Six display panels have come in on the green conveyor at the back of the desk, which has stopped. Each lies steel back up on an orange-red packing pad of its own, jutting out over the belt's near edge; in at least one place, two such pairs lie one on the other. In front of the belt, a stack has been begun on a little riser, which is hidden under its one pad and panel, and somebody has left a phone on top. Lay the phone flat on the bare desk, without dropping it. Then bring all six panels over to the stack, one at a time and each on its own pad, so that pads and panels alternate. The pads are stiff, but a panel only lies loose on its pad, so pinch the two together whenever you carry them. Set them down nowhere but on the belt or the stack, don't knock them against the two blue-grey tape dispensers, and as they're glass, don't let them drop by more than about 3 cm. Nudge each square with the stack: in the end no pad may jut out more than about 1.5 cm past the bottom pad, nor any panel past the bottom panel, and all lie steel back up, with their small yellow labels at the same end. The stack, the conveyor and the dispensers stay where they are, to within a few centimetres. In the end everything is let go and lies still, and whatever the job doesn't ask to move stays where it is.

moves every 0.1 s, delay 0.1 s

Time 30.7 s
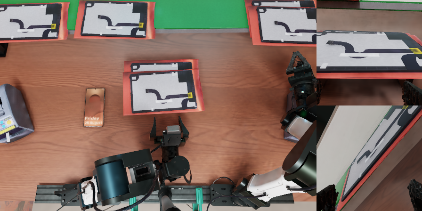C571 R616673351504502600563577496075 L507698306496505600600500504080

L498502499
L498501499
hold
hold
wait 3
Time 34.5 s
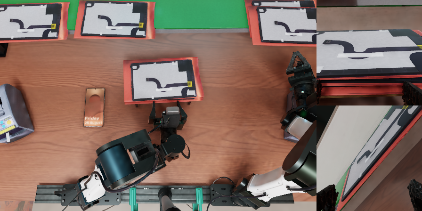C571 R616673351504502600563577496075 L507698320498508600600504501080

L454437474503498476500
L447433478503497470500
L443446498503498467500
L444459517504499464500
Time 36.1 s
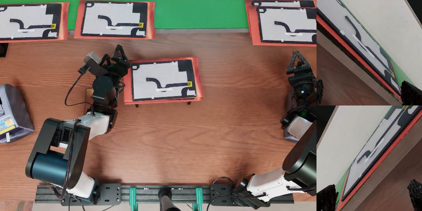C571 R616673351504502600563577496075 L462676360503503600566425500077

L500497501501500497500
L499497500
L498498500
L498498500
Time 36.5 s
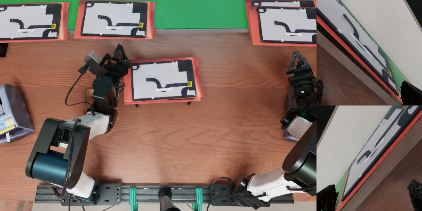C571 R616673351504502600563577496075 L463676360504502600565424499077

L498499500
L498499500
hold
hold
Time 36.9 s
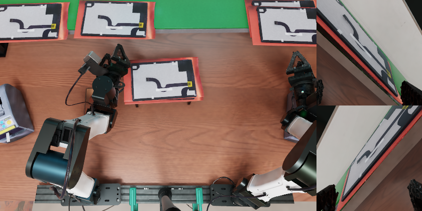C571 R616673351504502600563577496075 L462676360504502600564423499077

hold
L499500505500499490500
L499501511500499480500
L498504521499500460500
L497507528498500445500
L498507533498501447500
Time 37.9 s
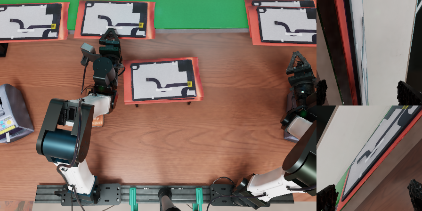C571 R616673351504502600563577496075 L460676378501500600503400500063

L504504508498502496479
L503505501498502498490
L503506501
L503505501
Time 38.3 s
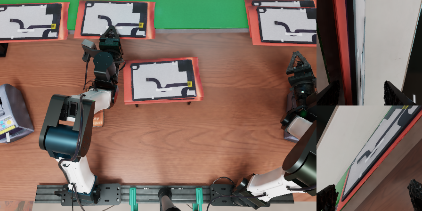C571 R616673351504502600563577496075 L461676380502500600500400500043

L503505501
L503504500499501500479
L502503500499501500479
L501502499500501500474
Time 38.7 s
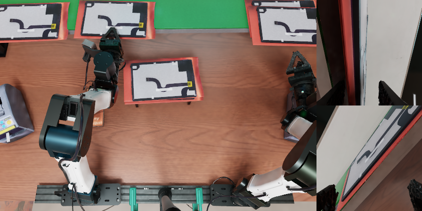C571 R616673351504502600563577496075 L461677380503501600500400501023

L501500498500500500484
L501499498500500500489
L501497498500500500493
L501487498500500500494
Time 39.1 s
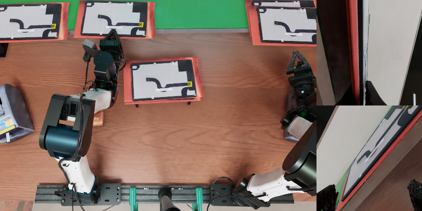C571 R616673351504502600563577496075 L461677380503501600500400501007

L501477498500500500494
L504467493
L508459488
L519464471504498500495
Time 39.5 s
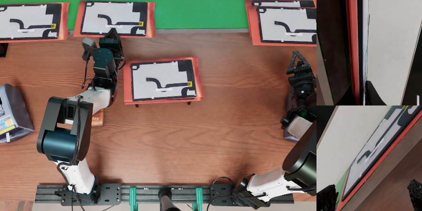C571 R616673351504502600563577496075 L461675380503507600500400507007

L528469457506497500495
L540477441506496500495
L541482435506494499495
L536484432506492499495
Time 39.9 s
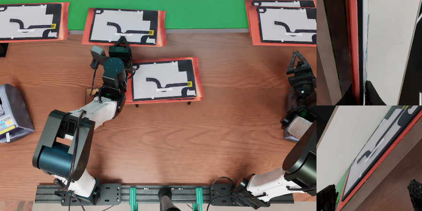C571 R616673351504502600563577496075 L476674365505508600502400508007

L532485432506490499495
L528492433506489498495
L527500435505488498495
L524512438503488499495
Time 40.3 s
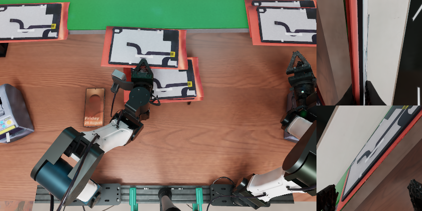C571 R616673351504502600563577496075 L493675344504504600502400504007

L521521441501489499495
L519533446499489500495
L517541450497490501495
L509532460498491501495
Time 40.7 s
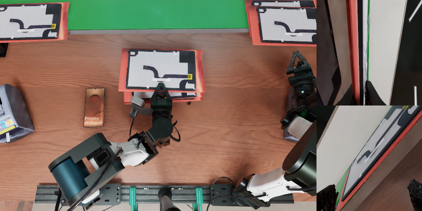C571 R616673351504502600563577496075 L506684327502504600502400504007

L502521469499491500495
L494508481501492498495
L491502489501493498495
L491498494501495498495
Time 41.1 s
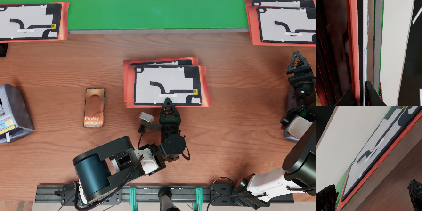C571 R616673351504502600563577496075 L508689320498505600502400505007

L492498494501496499495
L494498494501497500495
L495498494
L495499495
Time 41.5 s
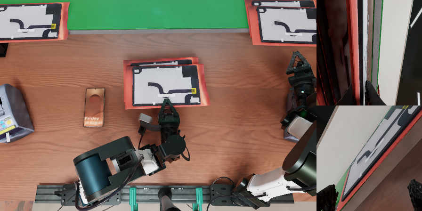C571 R616673351504502600563577496075 L508689320496504600500400504007

L496500496
L497499498
L499498499
hold
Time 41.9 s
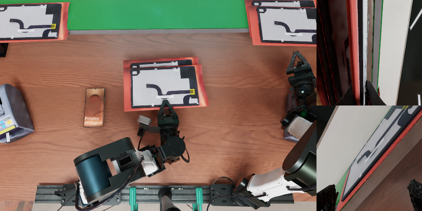C571 R616673351504502600563577496075 L506689319494504600501400504007

hold
L501498500
L501498500
hold
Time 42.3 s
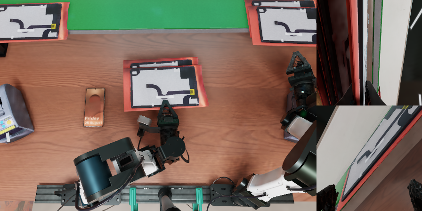C571 R616673351504502600563577496075 L506689319494504600502400504007

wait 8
R500502505500500510500 L499501499
R500503510500499519500 L498504499
R502505521501500539500 L497508499
R502510531501500555500 L497512499
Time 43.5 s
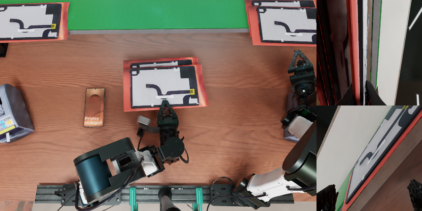C571 R617671353503500600553585498075 L506688318494503600499400503007

R502515538499500555500 L498514499498501502509
R504514539499501549500 L499517499498501503500
R505511537499502533487 L500521500498501503519
R506511533498503520487 L501526500498500503519
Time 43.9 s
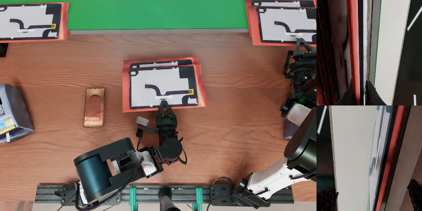C571 R616672365501500600509600500068 L505688318495502600497400501015

R506511521498503511474 L500529499497500507532
R505510511498503506479 L500527497497500509523
R505511505498503504470 L499520487496501522532
R504511504498502503479 L499519477495501536522
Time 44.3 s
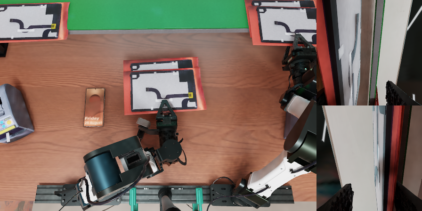C571 R617672370502500600501600500032 L506692317496502600500400502058

R503510503498502503474 L496518468495501555522
R503508502498501502484 L493514465495500567512
R502503503499501501488 L491510469496499577506
R502498505500501500493 L490505475497499582500
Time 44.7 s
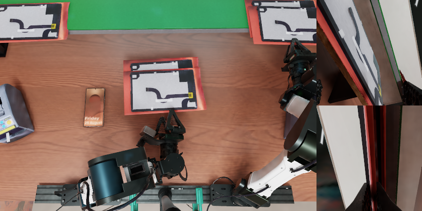C571 R617674370503502600499600498007 L508695306500504600553415503079

R502489505500501500494 L490504487497499584500
R502481504500501500494 L490505496497499586500
R501474502 L494506509498499568500
R500468500 L497508517498499551500
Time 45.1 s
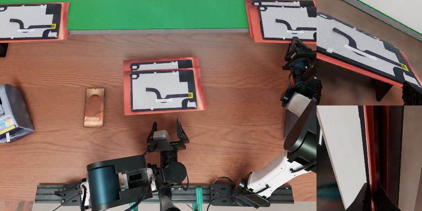C571 R617673371503506600498600495007 L507693302498503600596472502080

R500470500503501498494 L499512515497499534500
R500473500505501498494 L501514511497500522500
R500476500505501498494 L503512506498501512500
R500476500505501497494 L503510506499500508500
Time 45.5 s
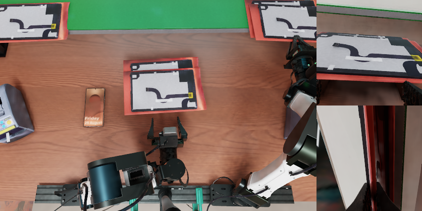C571 R617672371503507600497600493006 L506693305497503600600496504080

R500476500505501497494 L502511506499500506500
R500476500505501497494 L502512505498500506500
R500477500505501497494 L501509504499500504500
R500480500505500498494 L501504502
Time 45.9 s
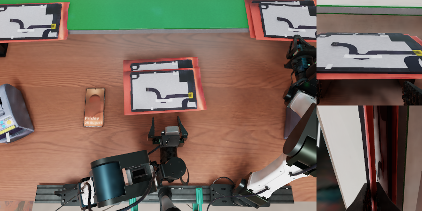C571 R618669371504506600498600494006 L506695306496504600600502504080

R500487500503500499494 L501503502
R500495500
hold
hold
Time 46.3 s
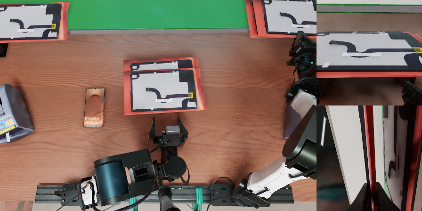C571 R618666371504503600498600497006 L507696306496504600600502504080

hold
L499501504
L499502509
L499503513
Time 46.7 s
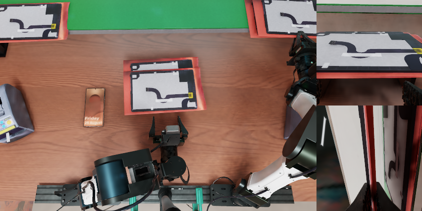C571 R618666371504503600498600497006 L506696308496504600600501504080

L500504515
L501502517
L502501520
L502500523
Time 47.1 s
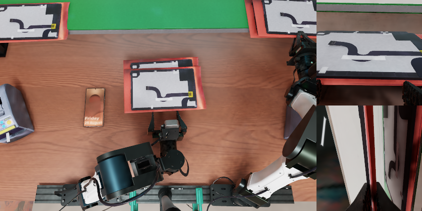C571 R618666371504503600498600497006 L506697313495504600600501505080

L501500523
L501501522
L501501521
L502502513
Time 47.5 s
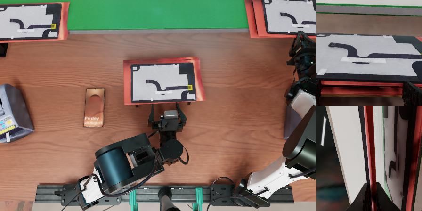C571 R618666371504503600498600497006 L505696320495503600600500505080

L502503507
L502503502
L502503502
L502503502
L502503502
L502503501
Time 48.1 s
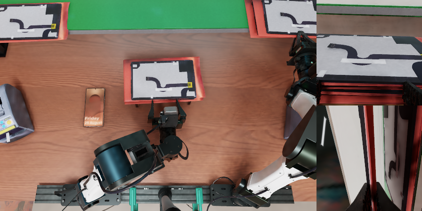C571 R618666371504503600498600497006 L506696322495503600600500505080

L502502501
L501501500
hold
hold
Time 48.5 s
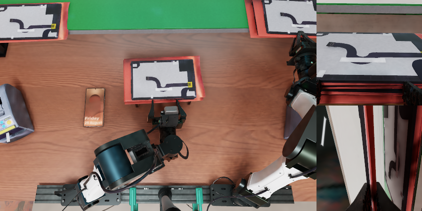C571 R618666371504503600498600497006 L506697322496504600600502504080

R490501495 L500496492
R481501490 L499491483
R462502478500498500494 L483482478500501495500
R447508469 L465471475501499491500
R437512463497498501494 L444460477503498484500
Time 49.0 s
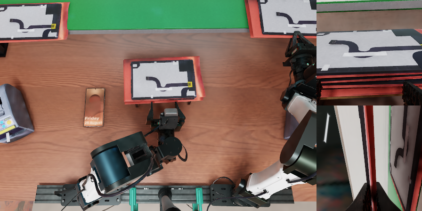C571 R607662366501500600500600500006 L502695318497506600600504503080

R435514460496499502494 L432458480504498480500
R437514459496501501494 L423460482503498479500
R440514459497502501494 L421461484503498479500
R442516459496503501494 L423462487504500476500
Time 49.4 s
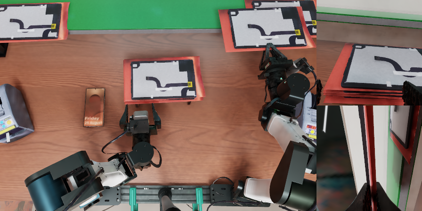C571 R581660353494498600500600502006 L477683313495507600600492505080

R444519460495504501494 L425464492506501474500
R446522460494505501494 L429472502507503474500
R448524461494506500494 L436479512507506475500
R450531464493507499494 L447492525505511478500
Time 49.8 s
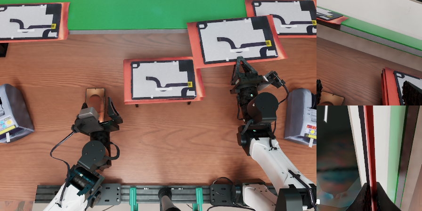C571 R555659340487497599500600503007 L444672314483504598593469517080

R451537467492509499494 L458497534504516479500
R453546471491510498494 L464502543503519480495
R455550474492512497494 L464503547502518480495
R457559477490513495494 L460500548504515480500
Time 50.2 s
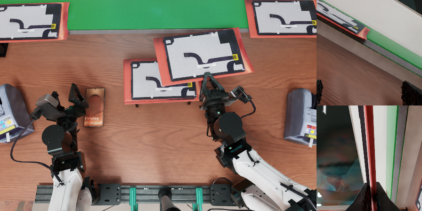C571 R530663329483495598496600504007 L421674328487505599586451514076

R457564478489513493494 L456497547505512481500
R460558479490513494494 L451495547505509482500
R459546481493512495494 L447494547505506482500
R470534485496511497494 L447492545505504483500
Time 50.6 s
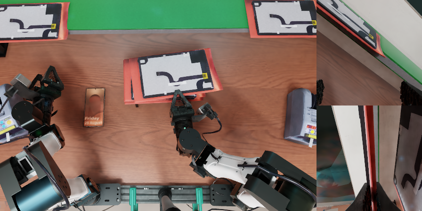C571 R510678321486504599500600496007 L402677345495505600575434507076

R481529489497510497494 L447492542505502484500
R498524495497509496494 L459492533504501487500
R505520498497507495494 L470494524503501490500
R508517500497506495494 L486493513503500494500
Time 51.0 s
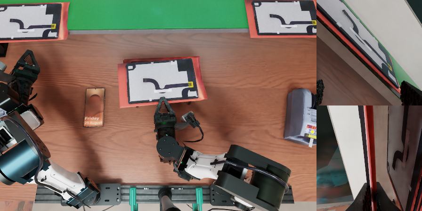C571 R503681318491504600498600496007 L386677357498504600565425504076

R506517499497504494494 L494492507503499496500
R505518499497503494494 L498493503502499498500
R505519499497502493494 L498492502
R504517499497502494494 L498492502
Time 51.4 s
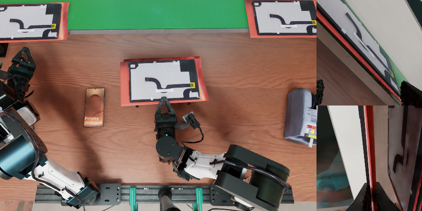C571 R504682318493504600499600496007 L385677358499503600563423503076

R503513499498501495494 L497493502502498499500
R503507498 L497493502502498500500
R503504499 L498495501
R503503499 L499496501
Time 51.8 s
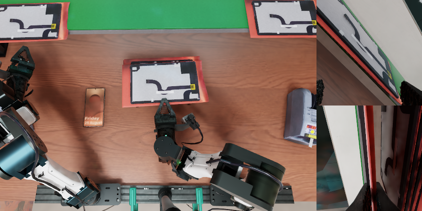C571 R504684318495506600502600494007 L385676358499502600563422502076

R502503499 L499497500
R502502499 L499498500
hold
hold
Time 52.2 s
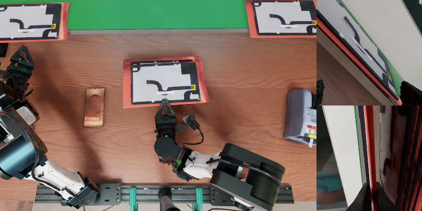C571 R505685318495507600503600494007 L384676358498502600563422502076

hold
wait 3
R499503501 L501500505500500490500
R499505503 L501501510501500479500
R499509503 L500503519501499459500
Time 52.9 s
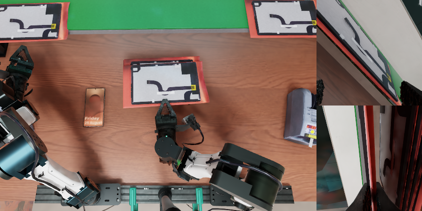C571 R505686318495506600503600494007 L384674359497500600558419502076

R499510503 L502510527501500442500
R498509503500499500508 L503513535500501445500
R499507502 L502513538500500453500
R499511502499499499518 L500509537499499470487
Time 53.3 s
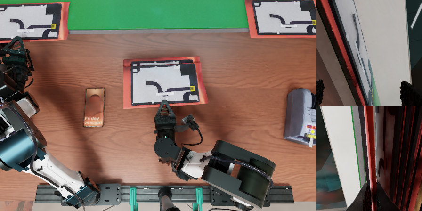C571 R504688318495506600502600494007 L384676369497500600514401500076

R499516501499499499518 L500507534499499482487
R499519500499499497532 L500506522499499491474
R500519499499499494523 L500507511499500495479
R502513490500498480532 L501509504498500496470
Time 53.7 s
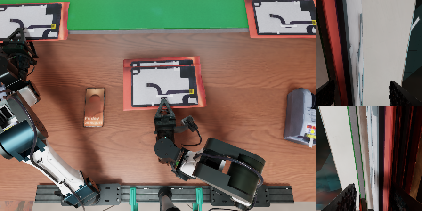C571 R504691318494505600502600495046 L384675377497500600501400500044

R504511483500497467522 L501509503498500497479
R505507475502497449522 L501508502498500498474
R506503472504496437512 L502506501498500498483
R507498475506496428506 L502501499499500499488
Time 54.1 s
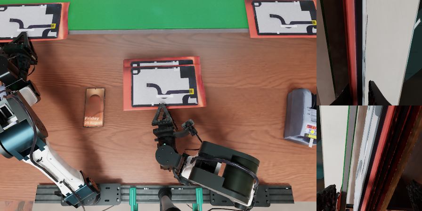C571 R505695311492507599542591497079 L383677377496501600499400501008

R507494480507497422500 L502498498499500499493
R506494490507497420500 L502487498499500499494
R504496497507497419500 L502476498499500499494
R501499508505498436500 L502466498
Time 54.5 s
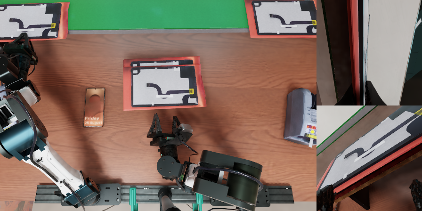C571 R506694307492506600593537505079 L383676377496503600499400503007

R496501516504498454500 L502459498
R495501515502498473500 L502463497503500501494
R494502511501498485500 L502466497505500502494
R494501506500498492500 L502468497506500502494
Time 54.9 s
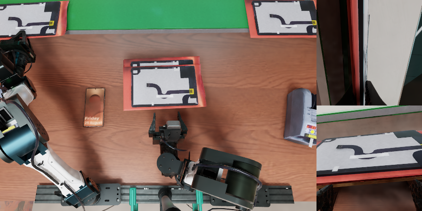C571 R507694309494505600600500506079 L383674377496507600496400507007

R494501505499498497500 L502468497506500502494
R494501505 L502469497506500502494
R495501505 L502468497506500502494
R495499504 L502470497505501503494
